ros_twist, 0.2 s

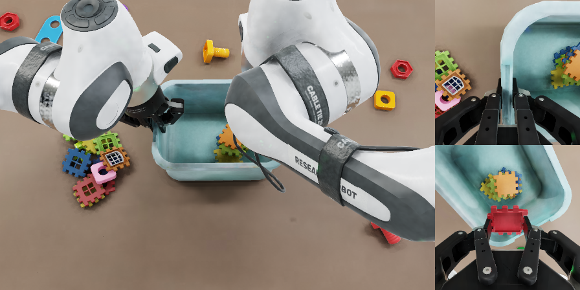R 486 -58 164, -1 2 -100, 86 -51 -2, 50. L 489 130 101, 1 -12 -99, 7 -99 12, 14. Camera 150 0 856, 38 2 -93, 6 -100 1

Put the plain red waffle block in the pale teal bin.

right_twist: {linear: {x: 0.008, y: 0.052, z: -0.133}, angular: {x: 0.00, y: 0.00, z: -0.06}}
right_gripper: {position: 0.036}
left_twist: {linear: {x: 0.000, y: 0.000, z: 0.000}, angular: {x: 0.00, y: 0.00, z: 0.00}}
left_gripper: {position: 0.000}
